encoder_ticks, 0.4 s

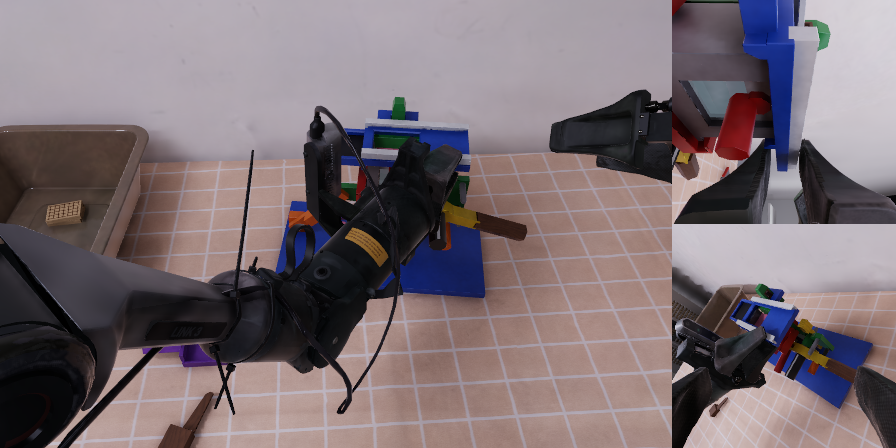R joints -12 91 -61 74 59 -66, 392 -197 232, 51 73 -45, 45 -67 -58, 100. L joints -43 121 -65 -8 -53 -85, 432 -81 177, 79 -61 1, -2 -1 100, 21. Camera 14 18 543, 68 2 -73, -1 -100 -3
1914,3081,1359,2889,2724,1296,100,1561,3420,1314,1951,1439,1079,21

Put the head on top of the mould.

1914,3081,1359,2889,2724,1296,100,1554,3391,1372,1947,1417,1089,20
